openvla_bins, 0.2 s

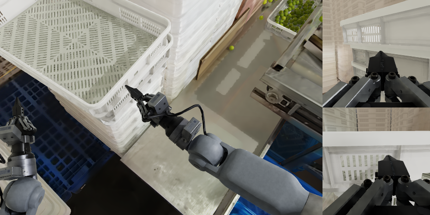R -101 -60 693, -76 -62 18, 64 -68 36, 0. L -455 -24 738, -19 -96 20, 98 -17 9, 0. Camera 1263, 0 -47 -88

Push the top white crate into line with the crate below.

127 127 127 128 128 128 0 128 128 129 128 128 128 0
